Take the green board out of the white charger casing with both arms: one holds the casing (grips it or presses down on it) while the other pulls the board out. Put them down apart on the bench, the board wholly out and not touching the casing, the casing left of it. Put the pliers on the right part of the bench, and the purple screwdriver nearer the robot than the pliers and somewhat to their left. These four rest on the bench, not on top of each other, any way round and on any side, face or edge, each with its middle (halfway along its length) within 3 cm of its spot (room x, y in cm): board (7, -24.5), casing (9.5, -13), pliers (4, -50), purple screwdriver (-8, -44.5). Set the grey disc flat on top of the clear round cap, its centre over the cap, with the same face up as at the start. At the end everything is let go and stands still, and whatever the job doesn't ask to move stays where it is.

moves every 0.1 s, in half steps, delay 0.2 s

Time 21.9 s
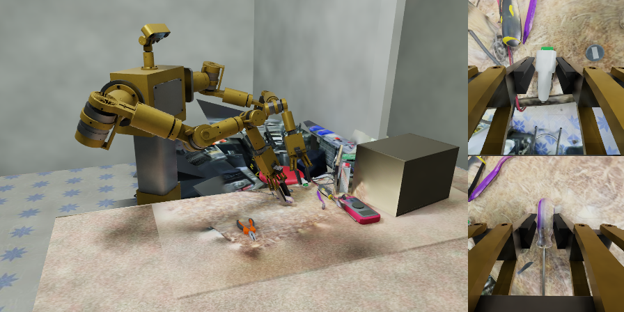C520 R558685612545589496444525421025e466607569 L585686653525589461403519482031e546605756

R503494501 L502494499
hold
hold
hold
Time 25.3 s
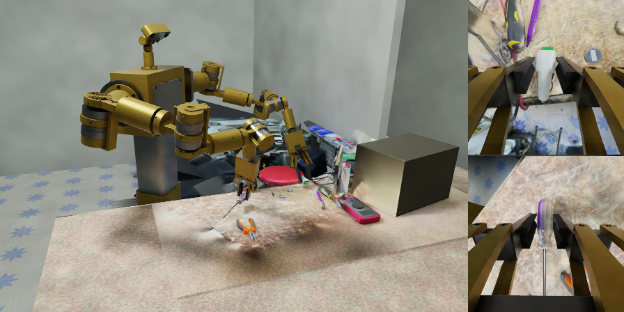C520 R512677599495590544588525459025e468592511 L585684653525589461403519482031e546603756

hold
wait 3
R498512501
R498522501
R496526501
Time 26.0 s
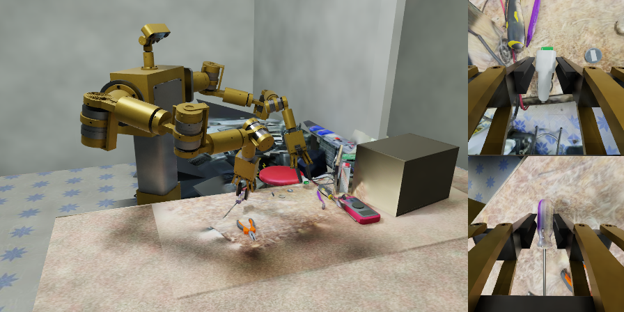C520 R511677599494589545589525461025e468592510 L585684653525589461403519482031e546603756

R496528501
R494528500
R494528502
R496526501
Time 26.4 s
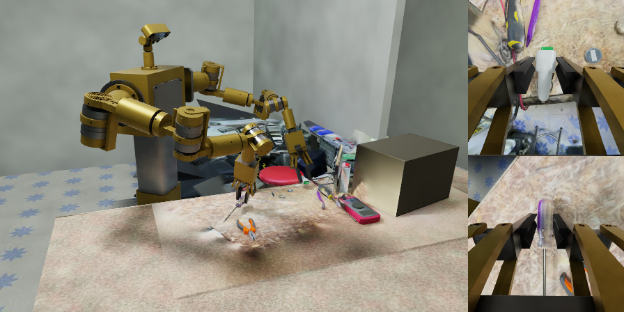C520 R511682599494589545589525461025e467594510 L585684653525589461403519482031e546603756

R496526501
R498522501
R496516501
R498508501500500500518
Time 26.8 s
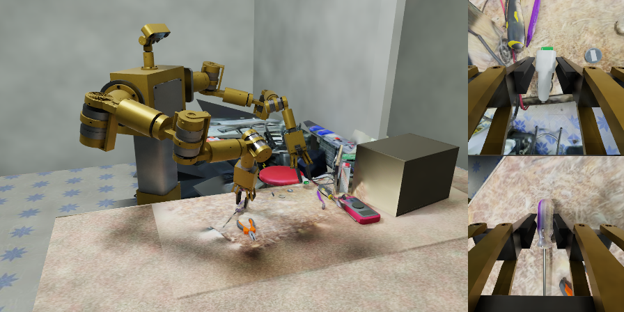C520 R511687599494589545589525461025e467597510 L585684653525589461403519482031e546603756

R498502501500500500518
R498500501500500500516
hold
hold
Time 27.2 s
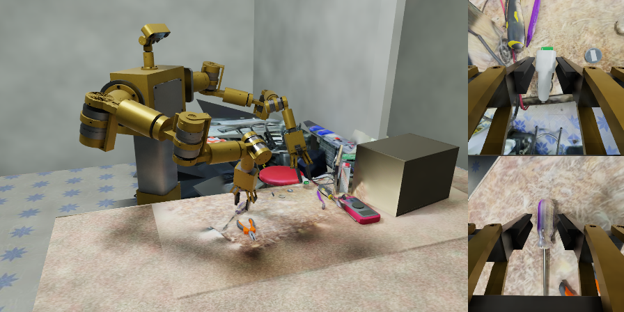C520 R511688599495589545589525461040e467598511 L585684653525589461403519482031e546603756

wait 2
R499490498
R502480499
R504476499
R504474499
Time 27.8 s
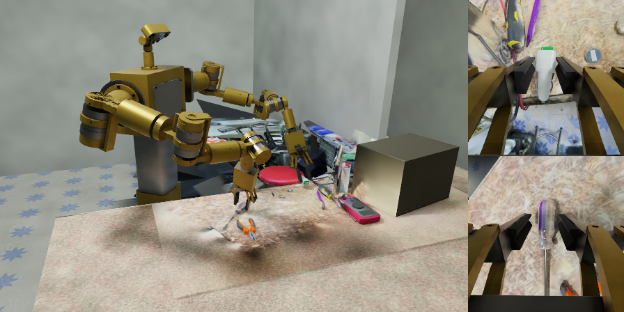C520 R510688599494589545589525461041e467597511 L585683653525589461403519482031e546603756

R504474499
R504472499
R504472499
R504474499
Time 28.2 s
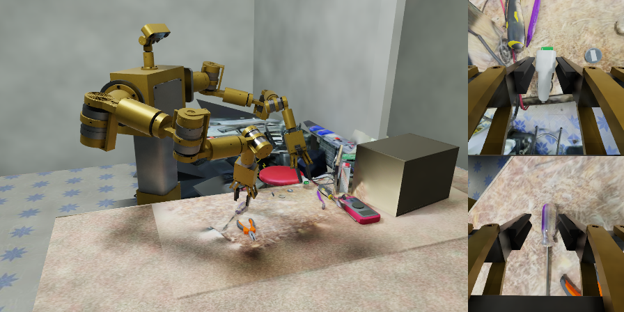C520 R510682599494589545589525461041e467595510 L585683653525589461403519482031e546603756

R502484499
R502496499
hold
hold
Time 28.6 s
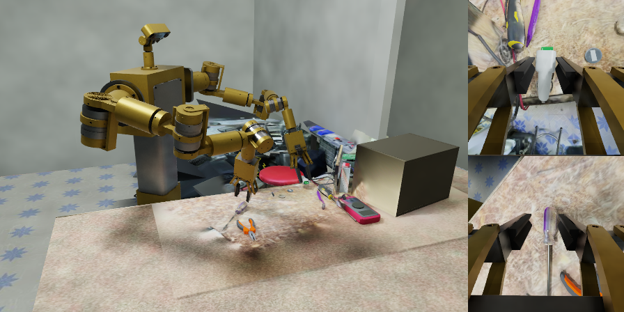C520 R511678599494589545589525461041e467592510 L585683653525589461403519482031e546603755

L492502490500504500490e501500496
L473504465501514502490e500500477
L447504436501528502490e502496453
L425502408501540502490e499492432
L409498394503546501490e498488416
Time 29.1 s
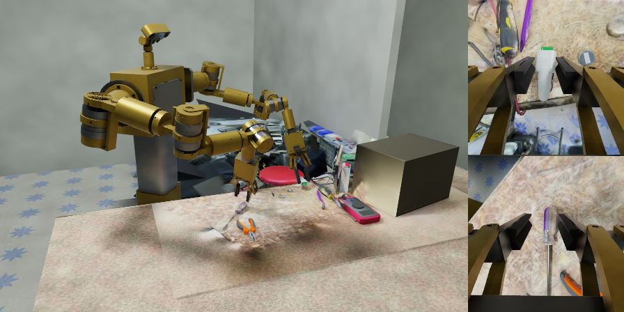C520 R511678599494589545589525461041e467592510 L581684649521589460402519490031e546603752

L401492389501548502490e491486410
L398488392498546501490e489486415
L408486408497540499490e486484426
L424486429497532499490e488486443
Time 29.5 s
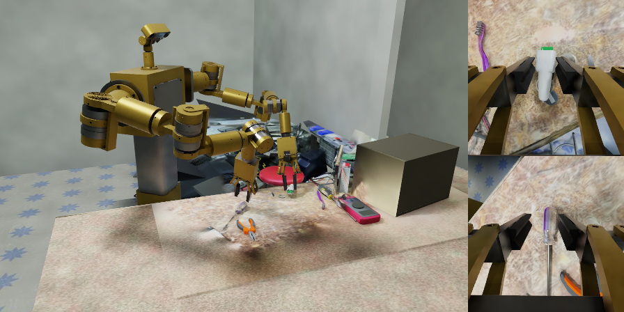C520 R511678599494589545589525461041e467592510 L562684628505590456405517524031e545601736

L455490457497518499490e492492467
L481496483498508501490e495498487
L495500498
hold
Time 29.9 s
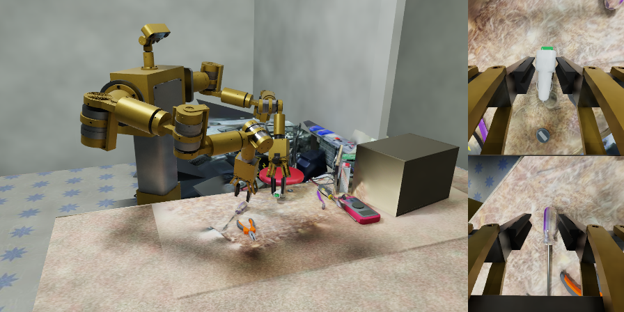C520 R511678599494589545589525461041e467592510 L549682616497589454411519542031e543599726

hold
hold
R542506511499504492500e505500515
R636518530497516469500e517504543
R693516542497524455500e522504562
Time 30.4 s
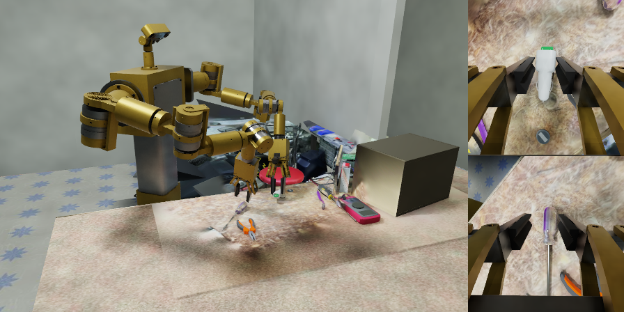C520 R513679598496589544589524460041e468592511 L549682615496589454412518543031e543599726

R649504536495516463500e518504555
R557498522499504485500e508502529
R505498509
hold
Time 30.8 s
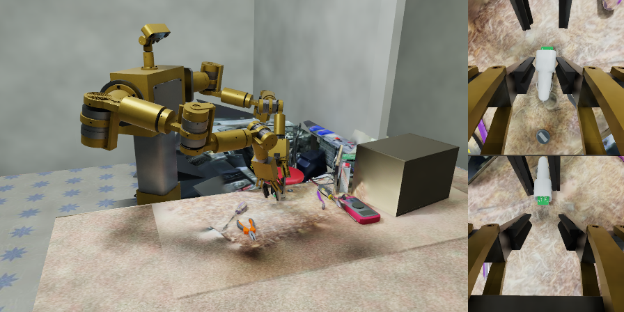C520 R544680604524588541586500449041e471593520 L549682615496589454412518543031e543599726

hold
hold
R501504502498502501491
R500508506498502501491
R499508509500500500494
